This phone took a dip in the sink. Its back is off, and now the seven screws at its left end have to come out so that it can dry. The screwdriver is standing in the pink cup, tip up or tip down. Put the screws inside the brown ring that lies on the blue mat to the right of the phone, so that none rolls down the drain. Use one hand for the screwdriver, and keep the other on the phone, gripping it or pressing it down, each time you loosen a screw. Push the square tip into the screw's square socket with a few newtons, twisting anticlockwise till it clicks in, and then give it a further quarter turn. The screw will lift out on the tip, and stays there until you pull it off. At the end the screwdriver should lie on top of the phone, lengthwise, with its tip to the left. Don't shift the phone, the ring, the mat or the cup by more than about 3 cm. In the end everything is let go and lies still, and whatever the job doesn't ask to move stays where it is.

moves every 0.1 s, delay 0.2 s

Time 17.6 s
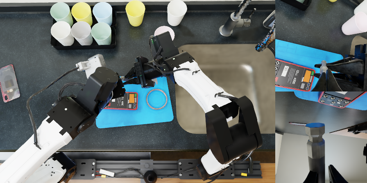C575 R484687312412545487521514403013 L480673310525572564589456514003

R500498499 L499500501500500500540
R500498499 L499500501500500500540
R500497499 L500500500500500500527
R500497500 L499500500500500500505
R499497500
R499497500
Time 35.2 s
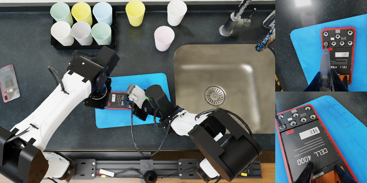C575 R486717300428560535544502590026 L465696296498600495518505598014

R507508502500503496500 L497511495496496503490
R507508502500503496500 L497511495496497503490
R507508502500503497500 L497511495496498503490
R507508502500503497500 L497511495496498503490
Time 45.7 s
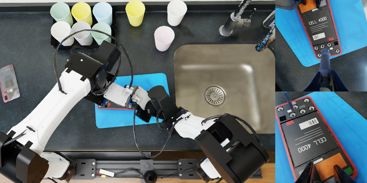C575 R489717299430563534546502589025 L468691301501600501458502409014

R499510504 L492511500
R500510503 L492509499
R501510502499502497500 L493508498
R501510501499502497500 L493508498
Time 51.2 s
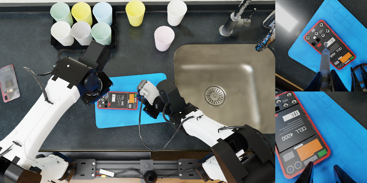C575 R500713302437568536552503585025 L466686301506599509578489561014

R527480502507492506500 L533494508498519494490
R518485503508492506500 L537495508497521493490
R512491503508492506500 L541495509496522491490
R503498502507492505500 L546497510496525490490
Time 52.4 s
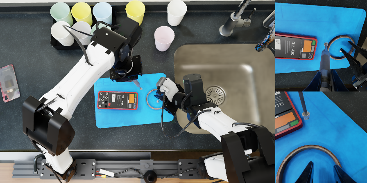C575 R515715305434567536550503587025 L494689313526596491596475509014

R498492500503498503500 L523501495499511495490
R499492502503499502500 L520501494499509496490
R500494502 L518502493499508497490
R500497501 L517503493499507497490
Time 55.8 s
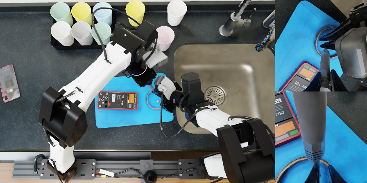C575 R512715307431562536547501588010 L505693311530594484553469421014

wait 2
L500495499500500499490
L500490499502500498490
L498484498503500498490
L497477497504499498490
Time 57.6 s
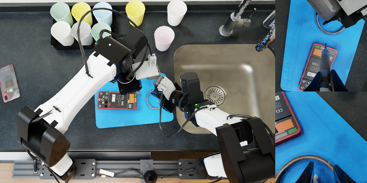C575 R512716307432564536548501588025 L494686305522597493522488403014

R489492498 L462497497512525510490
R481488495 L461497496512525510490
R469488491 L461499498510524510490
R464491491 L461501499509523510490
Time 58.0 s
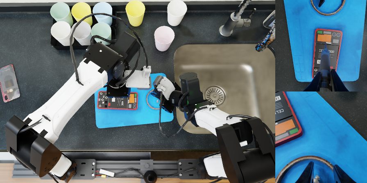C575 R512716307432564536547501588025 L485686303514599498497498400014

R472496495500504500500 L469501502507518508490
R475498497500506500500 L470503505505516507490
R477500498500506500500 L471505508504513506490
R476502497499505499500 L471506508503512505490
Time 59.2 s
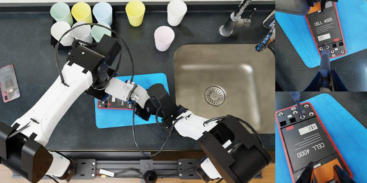C575 R489715300430563534545501590025 L469690304503600500458501409014

R501513500 L488512504499498504490
R502515498 L488512504500498503490
R502514497 L488510504500498503490
R503512496498502498500 L489508503500499503490
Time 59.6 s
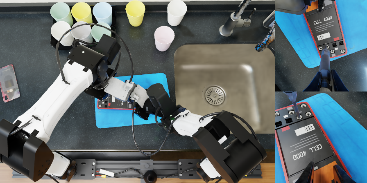C575 R488716301430561536545500589025 L468692304502600499458500409014

R504511495498502498500 L490507502500499503490
R504511495498502498500 L490506502500498503490
R504511495497502498500 L490506502500498503490
R504511494497502498500 L490506502501498503490
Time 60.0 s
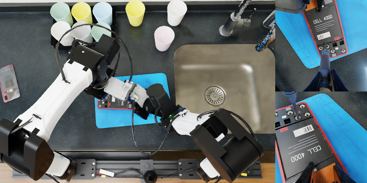C575 R488717302429561536545499589025 L468693305502600499457500410014

R504511495497502497500 L492505502501498502490
R505511495498501497500 L495502501
R505510495498500497500 L498500501
R505510495498500497500
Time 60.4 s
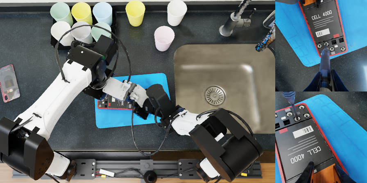C575 R487717302429560537546500589025 L466694305500600499459499409014

R505510495498500497500
R504509495498500497500
R504508496498500497500
R504508496498500497500
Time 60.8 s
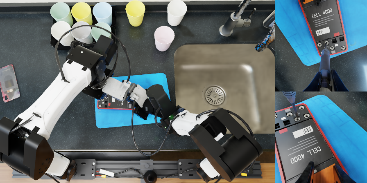C575 R487717302429560538547500588025 L465694305500600499459499409014

R504508496498500497500
R504508496498500498500
R504508496498500498500
R504508496498500497500
R504508496498500497500
R504508496498500497500
R504508496498500497500
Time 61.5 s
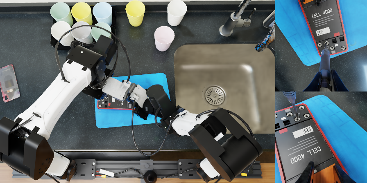C575 R487717302429560538547499588025 L465694305500600499459499409014

R504508496498500497500
R504509496498500497500 L499501500499500501490
R504509496498500497500 L499503500
R504509496498500497500 L499505500498500501490
R504509496498500497500 L499507500497500501490
R504509496498500497500 L499510500496500502490
R504509496498500497500 L499513499495500503490
R504509496498500497500 L499514499495492503490
R504509496498500497500 L499512498495484503490
R504509496498500497500 L499511498496463504490
R504509496498500497500 L499511498497445504490
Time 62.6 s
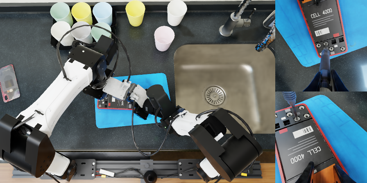C575 R487717302429560538547499588025 L465696305499600497460497408014

R504509496498500497500 L499511498497432505490
R504509496498500497500 L499511498497425505490
R504509496498500497500 L499511498497421505490
R504509496498500497500 L499511498497419505490
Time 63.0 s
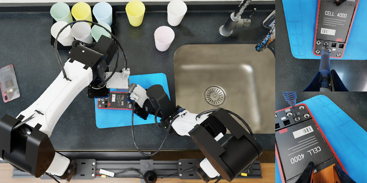C575 R487717302429560538547499588025 L465696305499600497511498401014

R504509496498500497500 L499511497497419506490
R504509496498500497500 L499510497498418506490
R504509496498500497500 L499510497497433505490
R504509496498500497500 L499511496497448505490
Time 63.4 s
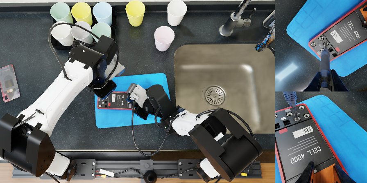C575 R487717302429560538547499588025 L465696305498600497571499430014

R504509496498500497500 L499511496497445505490
R504509496498500498500 L499511496497436505490
R504509496498500497500 L500511496497427505490
R504509496498500497500 L500511496497423505490
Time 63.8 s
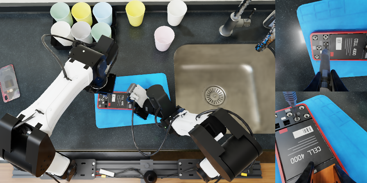C575 R487717302429560538547499588025 L465696305498600497600502491014

R504509496498500497500 L500511496497420505490
R504509496497500497500 L500511496497419505490
R504509496497500497500 L500511496497419505490
R504509496498500497500 L500511496497419506490
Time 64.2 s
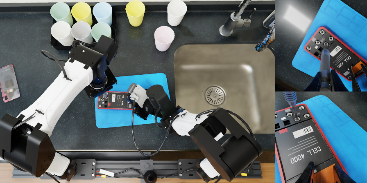C575 R487717302429559538547499588025 L465696305498600496579504561014

R504509496498500497500 L501502497499441502490
R504509496497500497500 L502494499502464500490
R504509496497500497500 L502486499505482498490
R504509496498500497500 L502479499507491496490
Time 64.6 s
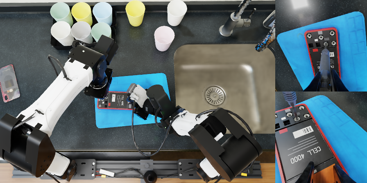C575 R487717302429559538547499588025 L465696305499600496522504597014

R504509496498500497500 L501469499511495495490
R504509496498500497500 L501465498512498494490
R504495496498500497500 L501476498509523498490
R504482496498500497500 L501488499506547503490
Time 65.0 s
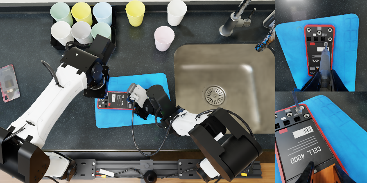C575 R487717302429559538547499588025 L465691305502600503511497599014

R511475497 L501498499504567508490
R514469504 L501499499504577510490
R523468509505500504500 L511500501503564505490
R531466512507499506500 L520500503500548501490
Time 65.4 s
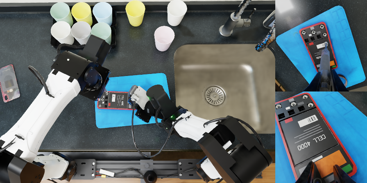C575 R490717298433566534547503588025 L465685305505599510540488591014

R526467510508497507500 L522501505498532498490
R524468509509495508500 L529501506497526496490
R527470507509493507500 L534500505497524494490
R522473506508493507500 L531499503497520494490
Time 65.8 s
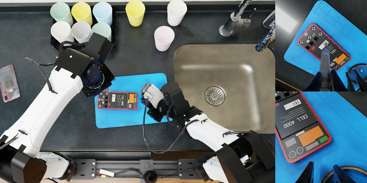C575 R502715299438570535552504585025 L467685306507599509580489559014

R511477508510492508500 L533499502497521494490
R506484509510492507500 L536500503496523493490
R500490509509494506500 L542501503496525491490
R494494510509495506500 L543503501496526490490
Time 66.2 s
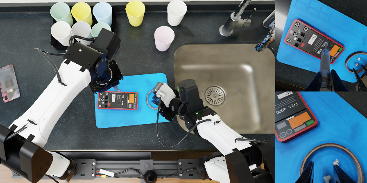C575 R513714299436569534551505586025 L476686308515599504590485541014

R493491508507496506500 L544503499496527490490
R494487506506496505500 L544502498496527489490
R494482508507496505500 L533501497497520492490
R494481509507496505500 L529503495497518493490
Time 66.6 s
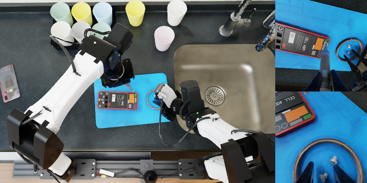C575 R513717299435568534550504587025 L487687310523597496595478521014

R494481509507497506500 L528503495498517494490
R494481509507497506500 L529505495498517494490
R495482509506497505500 L524505495498514495490
R497486508505498503500 L520505495498511496490
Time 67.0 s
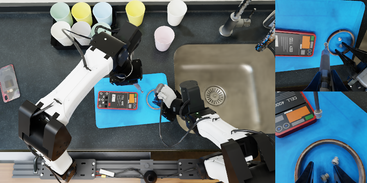C575 R513717299434567534548503587025 L494689309528596490596473506014

R498487508505499502500 L518505495499509497490
R498490507503500501500 L517505495499509498490
R499494505 L517506495499508498490
R500498503 L516507496499508498490
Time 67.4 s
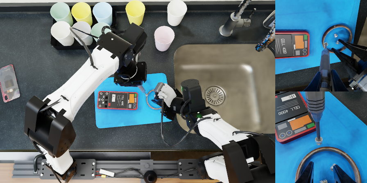C575 R512714300431564535546502589025 L498691308529595486596471499014

L516507497500507498490
L516506497500507498490
L513505497499506498490
L511504497499505498490
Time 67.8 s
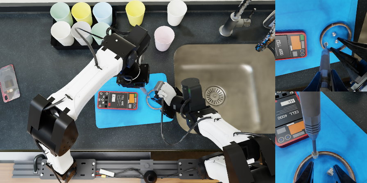C575 R512713301431563536546501589025 L500692307529595485595470495014

L510503498499504498490
L510503498499504498490
L509503498499504499490
L509503498499503499490
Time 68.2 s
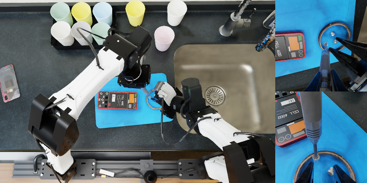C575 R512713301431563535546501589025 L500693307529594484595470493014

L508501499500503499490
L506499500
L504498501
L502499501
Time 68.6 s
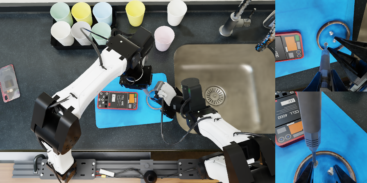C575 R512713301431563535546501589025 L502694306529594483595469491014

hold
hold
hold
R495504501 L500500500507522496490
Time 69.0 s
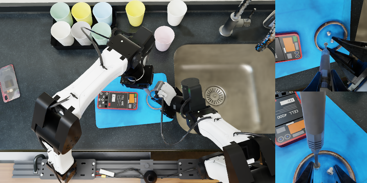C575 R512713301431563536546501589025 L503693306529594483594469490014

R491508503 L500500500514544492490
R491510503 L500500500520562489490
R491512499 L499500500524571488490
R494508498499500500495 L499500500518553491490
R496506498499499500495 L499500499511533495490
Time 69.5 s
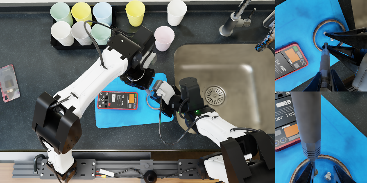C575 R510714303431562537548500588025 L503693307530594483580466451014

R497506497 L499500499505516497490
R498507496 L499500500503508499490
R498507496 L499500499501504500490
R497506496
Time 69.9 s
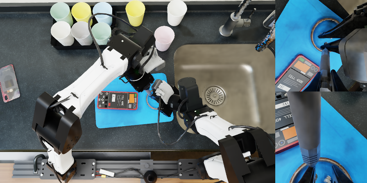C575 R510714304431562538548499588021 L503693307530594483556468424014

R497505497499499500486
R498502498500499500486
R500502498499500500495
R501502499
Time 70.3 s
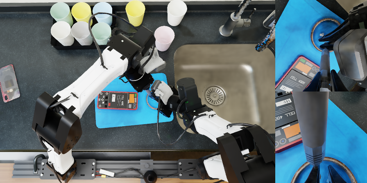C575 R509715303431563537547500588010 L503693307530594483553469421014

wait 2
L499495500501499499490
L499490500502499498490
L497484499503499498490
L496478498505499498490
L495472498507499497490
L493466498508499496490
R500499499500500500518 L486472499511506498490
R500499500501500500518 L479482500513513502490
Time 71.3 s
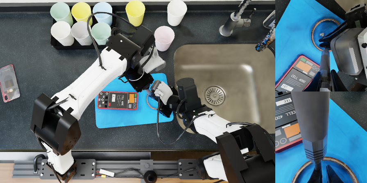C575 R509715303431563536547501588008 L503691307531594485553470420014

R500499500501500500510 L472492502514519505490
L467497502514522507490
L465499501514523508490
L463498503514523508490
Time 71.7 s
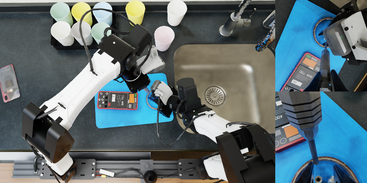C575 R509715303431563536547501588024 L500686306530595491541479411014

L462497503514523509490
L462497503513524509490
L462497501512525510490
L461497501511525510490
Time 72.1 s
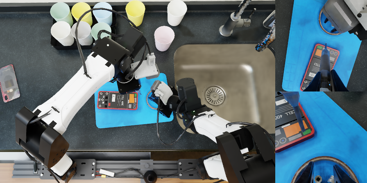C575 R509716303431563536547501588024 L493686306522597495519491402014

L461497501511525511490
L462497501510525511490
R488494498 L460499501509525511490
R477490497 L459501502507525511490
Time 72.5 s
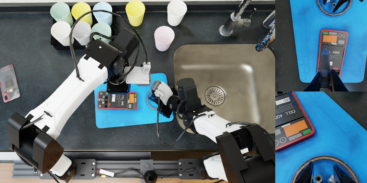C575 R509716303431563536547501588024 L484686306514599500494501400014

R466491497 L460504504505522509490
R464493501 L465505505504518508490
R466495505500504500500 L469505504503515506490
R473499507498505499500 L474503503502512505490
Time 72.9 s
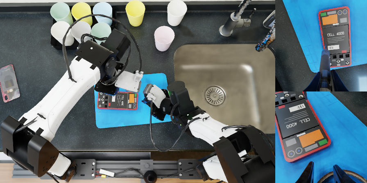C575 R501714299430563534544500590024 L476688307506600502471504404014

R480505507498505499500 L478504503501507504490
R483507508499505500500 L482505503501504503490
R486509507499504500500 L484508502500501503490
R490507507499503499500 L486507501500500503490
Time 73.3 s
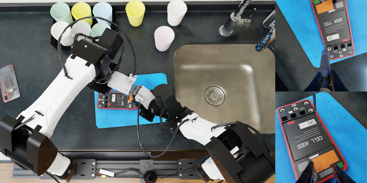C575 R492714299430562535544500590025 L471690309503600501459502409014

R494507507 L486508502500499503490
R495507508 L486510502499499503490
R496509506 L485512502499498504490
R497508505 L487511501499498504490
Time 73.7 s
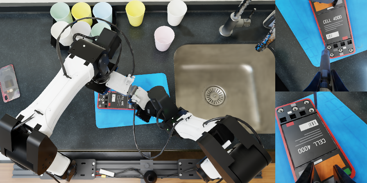C575 R490716299431563536546500589025 L470690309503600501458502409014

R498508504 L487512501499498504490
R499511503 L487512501499499503490
R499512502 L487511501498499503490
R500512501497501498500 L488510500498498503490
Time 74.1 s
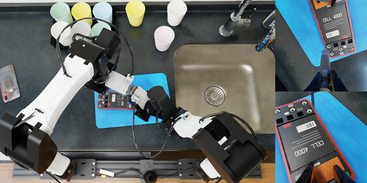C575 R489717300430561537546499589025 L469691309502600500458501409014

R501512500497501497500 L489508500499498503490
R502512499497501497500 L489507500499498503490
R502512499497501497500 L489506500499498503490
R502512499497501497500 L489506500499498503490
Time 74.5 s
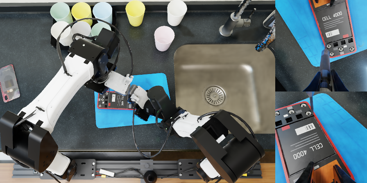C575 R488717300429560538546499589025 L468693310502600500457500409014

R502512499497500497500 L491506500
R503511498497500497500 L495504500
R504511498497501497500 L497502500
R504511497497501497500
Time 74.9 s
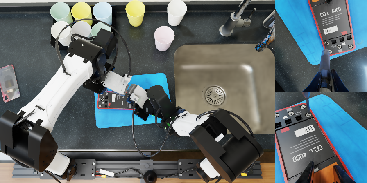C575 R488717301429560537546500589025 L466694309500600499459499409014

R505511497497501497500
R505511497497501496500
R505511497498500496500
R504510498498500497500
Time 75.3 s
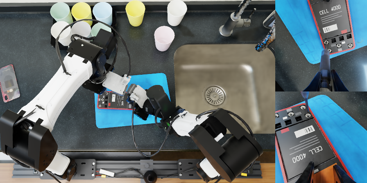C575 R487717301429560537546500589025 L465694309499600499459498409014

R504510498498501497500
R504510497498501497500 L501502500
R505510497497501496500 L501504500499500500490
R505510497497501496500 L500505499
R504509498498501497500 L500506499498500501490
R505509498498501497500 L500508499497500501490
R505509497498501497500 L500509499496500502490
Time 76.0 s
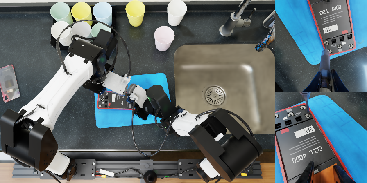C575 R487717301429560537546500589025 L465695310499600498459498409014

R504509497498501497500 L500510499496492502490
R505509498498501497500 L499511498496484503490
R505509498498501497500 L499511498496462504490
R505509497498501497500 L499511498497444504490
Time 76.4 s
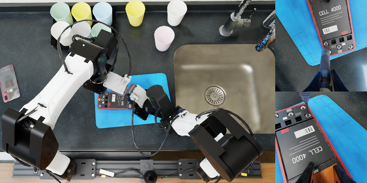C575 R487717301429560537546500589025 L465696309499600498461497408014

R504509497498500497500 L500511498497430505490
R505509497498501497500 L500511498497423505490
R505509498498501497500 L500511498497420505490
R504509498498501497500 L500511498497418505490
